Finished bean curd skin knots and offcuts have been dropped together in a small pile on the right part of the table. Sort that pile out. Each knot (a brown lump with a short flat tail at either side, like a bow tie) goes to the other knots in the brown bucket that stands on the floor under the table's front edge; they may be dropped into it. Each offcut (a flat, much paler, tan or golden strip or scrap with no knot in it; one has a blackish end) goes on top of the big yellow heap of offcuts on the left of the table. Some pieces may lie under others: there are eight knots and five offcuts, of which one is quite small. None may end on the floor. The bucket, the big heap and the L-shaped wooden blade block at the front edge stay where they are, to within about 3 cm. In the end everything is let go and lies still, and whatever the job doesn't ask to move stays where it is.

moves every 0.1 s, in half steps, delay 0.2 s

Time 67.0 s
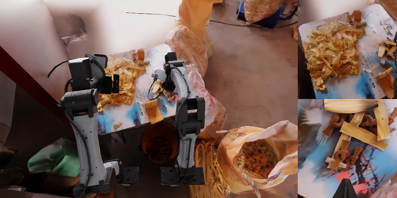C561 R527717391498598521549482586012 L457644356510562578599500488098

R513564478458530498500
R513532470471522499500
R512506476484516500500
R511492479490510501500
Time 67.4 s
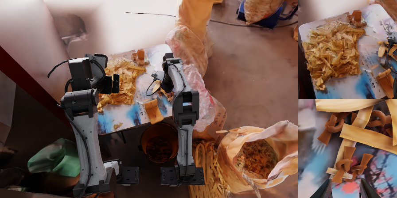C561 R528728392500600503559497580030 L457644356510562578599500488098

R509492487494506500500
R508494490496504501500
R508498490
R506500490
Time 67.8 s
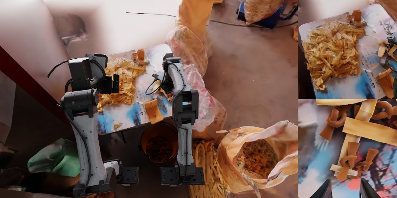C561 R528728391501600502561498579030 L457644356510562578599500488098

R504500491
R500500494
R499500494
R499500496
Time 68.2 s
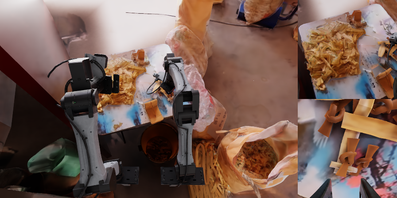C561 R529728390501600501562499578030 L457644356510562578599500488098

R499498496
R498496499
R498496500
R499494502
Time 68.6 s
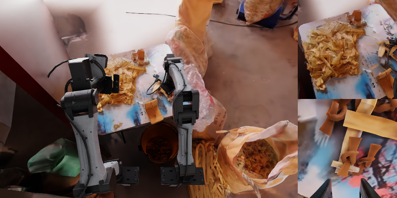C561 R529728389501600499562500578030 L457644356510562578599500488098

R499494502
R499494502
R499494502
R500494502
R500494502
R500494502
R500494502
R500494502
R500496502
R500496502
R500496502
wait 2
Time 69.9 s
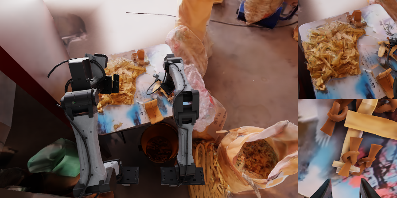C561 R529728390500600500562500578030 L457644356510562578599500488098

hold
R499512504500490500500
R500522508500482500500
R499544513500474500500
R500566515500468500500
R499578511498476499500
